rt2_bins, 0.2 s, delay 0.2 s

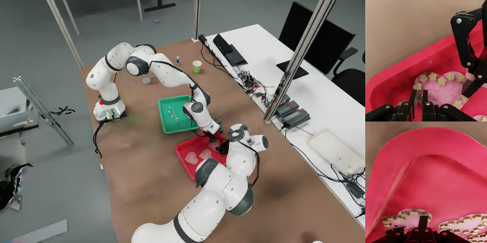R 525 -79 23, -39 52 -76, -80 -60 0, 0. L 538 -6 22, 34 -15 -93, -41 -91 0, 11. Camera 48 -609 1196, 24 56 -79, 92 -40 0

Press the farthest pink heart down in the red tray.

0 128 128 128 128 128 128 254 128 128 128 128 128 128 254
